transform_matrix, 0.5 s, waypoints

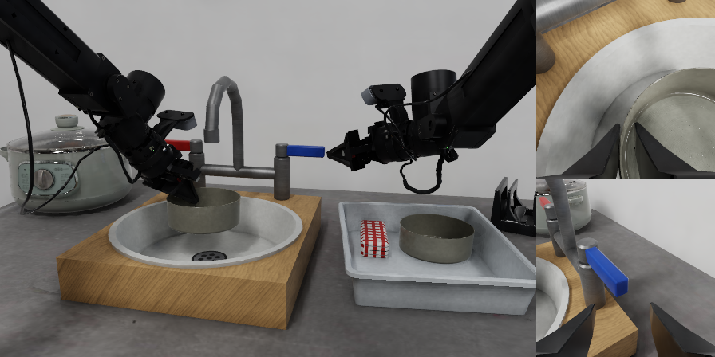R 544 -64 156, 56 78 -28, 81 -58 0, 40. L 469 180 85, 53 -37 -77, -57 -82 1, 10. Camera -215 -75 311, 95 17 -26, 18 -98 0
right matrix: 0.162 0.813 0.559 0.544 0.229 -0.582 0.780 -0.064 0.960 0.002 -0.280 0.156; gripper: 0.040
left matrix: 0.633 -0.568 0.526 0.469 -0.430 -0.823 -0.372 0.180 0.644 0.010 -0.765 0.085; gripper: 0.010

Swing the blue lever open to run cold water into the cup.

right matrix: 0.176 0.811 0.558 0.544 0.227 -0.585 0.779 -0.064 0.958 -0.011 -0.287 0.151
left matrix: 0.618 -0.572 0.540 0.472 -0.429 -0.821 -0.378 0.181 0.659 0.002 -0.752 0.089; gripper: 0.000
